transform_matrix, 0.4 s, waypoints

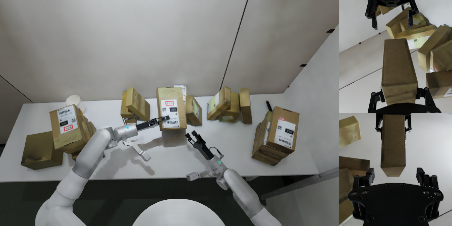R 457 -60 214, 66 64 39, -25 -31 92, 70. L 510 62 264, 42 -89 -19, 22 30 -93, 48. Camera 105 -3 1030, 50 5 -87, 2 -100 -4
right matrix: -0.707 -0.245 0.664 0.457 0.706 -0.311 0.637 -0.060 0.050 0.918 0.392 0.214; gripper: 0.070
left matrix: -0.879 0.221 0.422 0.510 -0.350 0.302 -0.887 0.062 -0.324 -0.927 -0.188 0.264; gripper: 0.048

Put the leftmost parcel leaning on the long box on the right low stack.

right matrix: -0.706 -0.246 0.664 0.457 0.706 -0.311 0.636 -0.060 0.050 0.918 0.393 0.215
left matrix: -0.882 0.245 0.402 0.509 -0.324 0.305 -0.896 0.056 -0.342 -0.920 -0.190 0.268; gripper: 0.003
